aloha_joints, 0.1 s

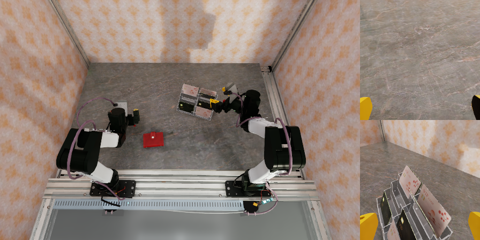R joints 2 90 38 35 -41 -12, 405 -181 165, 70 68 -21, 70 -71 1, 88. L joints -4 87 22 37 -11 -5, 372 289 64, 88 9 -47, 8 -100 -3, 93. Camera -165 1 938, 49 0 -87, 1 -100 0
[-0.068, 1.515, 0.377, 0.651, -0.198, -0.087, 1.00, 0.037, 1.569, 0.668, 0.618, -0.716, -0.203, 0.94]

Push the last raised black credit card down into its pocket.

[-0.068, 1.515, 0.377, 0.651, -0.198, -0.087, 1.00, 0.169, 1.484, 0.628, 0.584, -0.356, -0.076, 1.00]
